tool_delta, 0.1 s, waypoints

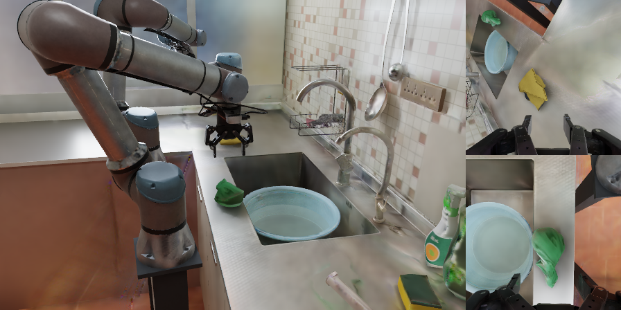R -12 470 1133, 0 100 4, -98 0 -19, 88. L -147 409 1848, 45 81 -39, -61 59 53, 51. Camera 621, 0 38 92, 100 0 0

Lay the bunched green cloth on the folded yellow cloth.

R495506537499501497500 L500500501500500500501
